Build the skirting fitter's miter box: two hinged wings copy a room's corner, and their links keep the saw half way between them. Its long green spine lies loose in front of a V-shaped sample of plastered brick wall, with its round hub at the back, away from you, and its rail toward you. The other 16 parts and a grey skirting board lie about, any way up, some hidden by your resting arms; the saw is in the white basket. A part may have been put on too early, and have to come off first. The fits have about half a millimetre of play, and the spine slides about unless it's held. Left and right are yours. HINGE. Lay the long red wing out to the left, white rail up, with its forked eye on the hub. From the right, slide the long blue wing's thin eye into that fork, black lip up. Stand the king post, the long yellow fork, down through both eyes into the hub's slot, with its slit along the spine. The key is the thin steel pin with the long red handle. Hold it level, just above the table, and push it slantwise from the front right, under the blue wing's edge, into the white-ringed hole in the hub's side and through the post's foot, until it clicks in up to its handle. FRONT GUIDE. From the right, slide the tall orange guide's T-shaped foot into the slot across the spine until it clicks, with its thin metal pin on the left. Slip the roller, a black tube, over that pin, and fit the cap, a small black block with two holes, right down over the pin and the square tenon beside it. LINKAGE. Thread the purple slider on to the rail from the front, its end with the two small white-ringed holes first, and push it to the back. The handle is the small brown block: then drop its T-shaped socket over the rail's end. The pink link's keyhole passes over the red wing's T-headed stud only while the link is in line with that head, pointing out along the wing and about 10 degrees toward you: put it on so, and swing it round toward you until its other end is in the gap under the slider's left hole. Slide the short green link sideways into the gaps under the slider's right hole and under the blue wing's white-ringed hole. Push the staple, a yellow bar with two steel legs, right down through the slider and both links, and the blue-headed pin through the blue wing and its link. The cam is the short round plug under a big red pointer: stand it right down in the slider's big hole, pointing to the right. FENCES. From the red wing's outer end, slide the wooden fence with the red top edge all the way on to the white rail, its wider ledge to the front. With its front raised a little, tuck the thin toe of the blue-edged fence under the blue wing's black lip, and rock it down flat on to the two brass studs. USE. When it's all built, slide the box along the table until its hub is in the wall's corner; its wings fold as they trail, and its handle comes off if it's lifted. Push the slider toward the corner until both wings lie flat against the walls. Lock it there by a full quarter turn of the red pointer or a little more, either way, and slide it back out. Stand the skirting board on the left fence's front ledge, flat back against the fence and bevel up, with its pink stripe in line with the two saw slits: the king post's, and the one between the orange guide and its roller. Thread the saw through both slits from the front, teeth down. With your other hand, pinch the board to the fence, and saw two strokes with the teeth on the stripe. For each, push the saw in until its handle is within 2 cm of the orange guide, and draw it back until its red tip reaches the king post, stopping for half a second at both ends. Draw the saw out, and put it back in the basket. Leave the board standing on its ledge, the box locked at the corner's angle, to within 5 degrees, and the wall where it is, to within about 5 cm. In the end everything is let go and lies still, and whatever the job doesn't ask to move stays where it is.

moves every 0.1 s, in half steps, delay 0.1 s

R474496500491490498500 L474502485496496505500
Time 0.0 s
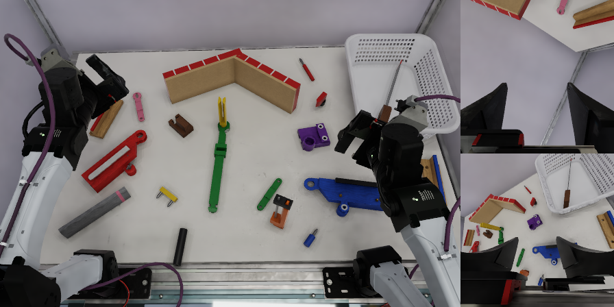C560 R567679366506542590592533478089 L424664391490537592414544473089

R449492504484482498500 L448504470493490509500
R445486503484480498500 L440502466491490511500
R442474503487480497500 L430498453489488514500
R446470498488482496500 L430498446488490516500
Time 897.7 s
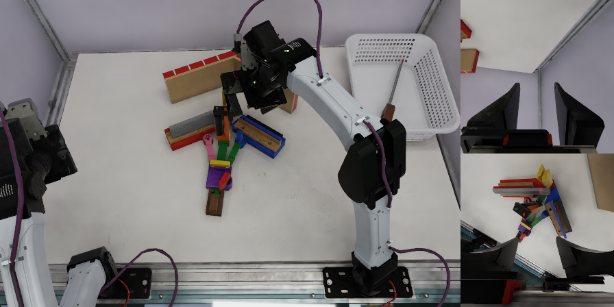C560 R502689389458587527585527544088 L403670347473564572406501465052

R467452474509490515500
R472452478509492515500
R474454478509492515500
R473454476509492512500
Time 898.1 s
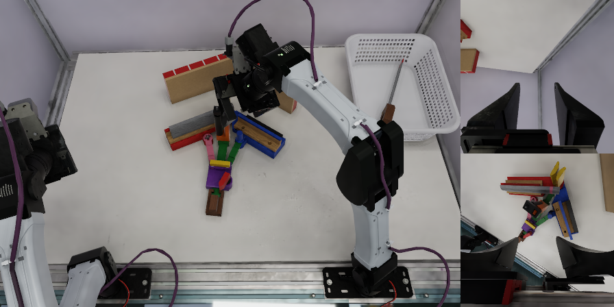C560 R498688386456586526583528548088 L403670347473564572406501465052

R473456476509490512500
R473456476509492512500
R479456481509494512500
R485456486509494512500
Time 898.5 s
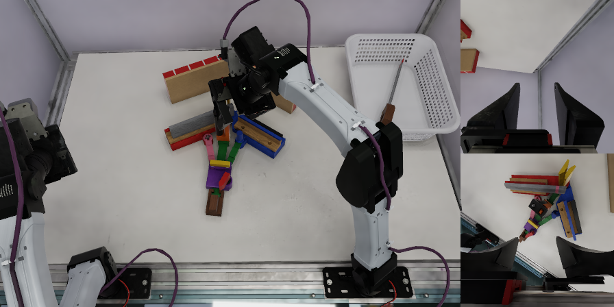C560 R496688384455585525582529550088 L403670347473564572406501465052

R489458489509496512500
R490458490507496511500
R490458490507496511500
R490458490507496511500
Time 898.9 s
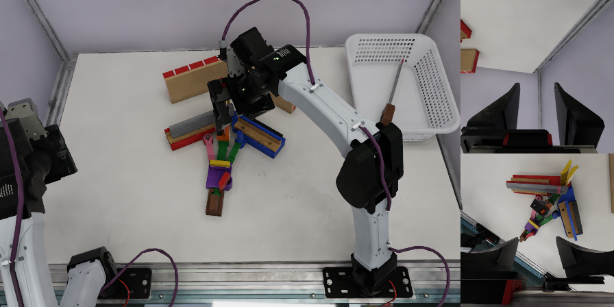C560 R495688384454585525581529550088 L403670347473564572406501465052

R490460490507496511500
R492468494507498508500
R492482497504498505500
R496500502
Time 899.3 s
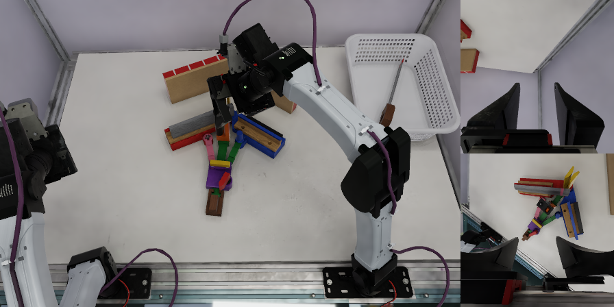C560 R494682382450582527579531553088 L403670347473564572406501465052

R498508503
R499508504
R499508504
R499508504
R499508504
R499508504
R499508504
R499508504
R499508504
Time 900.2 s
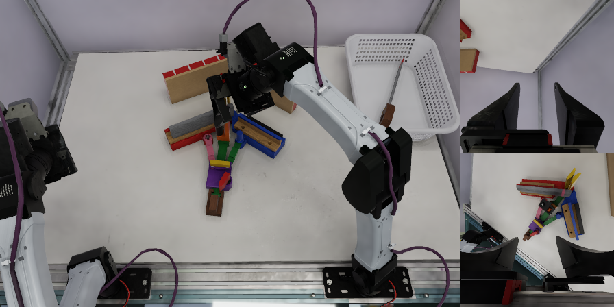C560 R494682382449582527579532553088 L403670347473564572406501465052

R499504504
hold
hold
R502496501
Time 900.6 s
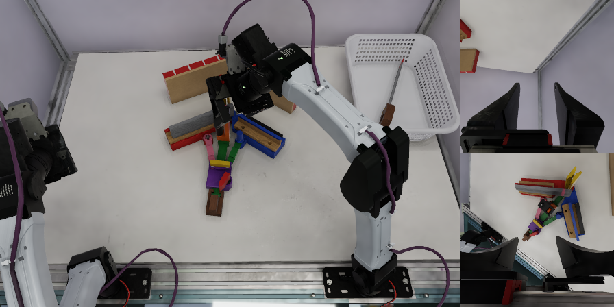C560 R494683382449582526579532553088 L403670347473564572406501465052

R502496501
hold
hold
hold
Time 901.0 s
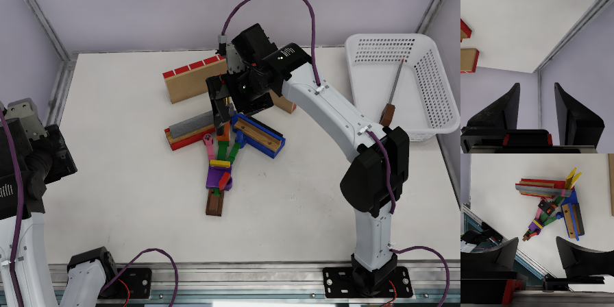C560 R494683382449582527579532553088 L403669347473564572406501465052

hold
hold
hold
hold
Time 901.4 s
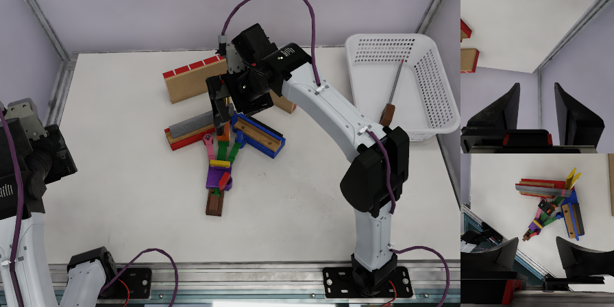C560 R494683382449582527579532553088 L403669347473564572406501465052

hold
hold
hold
hold
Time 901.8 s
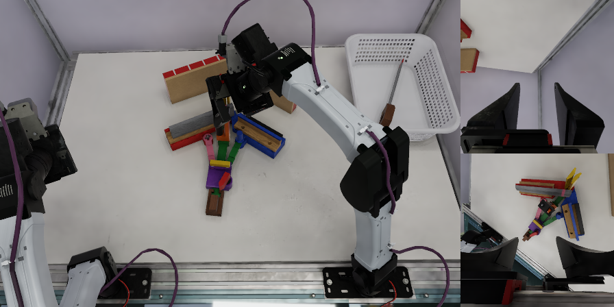C560 R494683382449582527579532553088 L403669347473564572406501465052

done
